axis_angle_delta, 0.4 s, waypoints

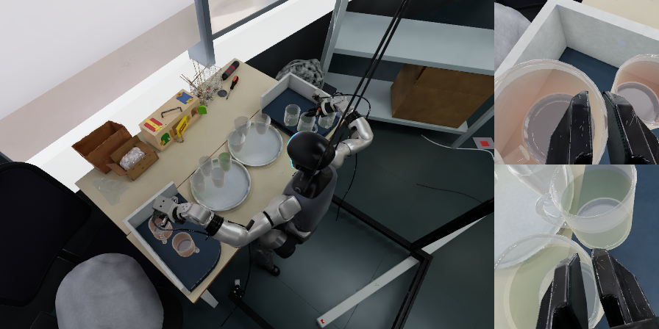R 226 -359 161, 71 30 -64, 37 -93 -3, 9. L 333 423 207, 71 36 -61, 41 -91 -7, 9. Camera -148 498 1164, 34 -39 -85, -76 -65 0

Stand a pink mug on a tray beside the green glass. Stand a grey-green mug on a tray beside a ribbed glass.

right position: 1.6 4.5 -0.5; rotation: 0.52 -0.86 0.00 1.7; gripper: 0.0
left position: -1.2 -5.7 3.2; rotation: 0.19 -0.31 -0.93 12.1; gripper: 0.0
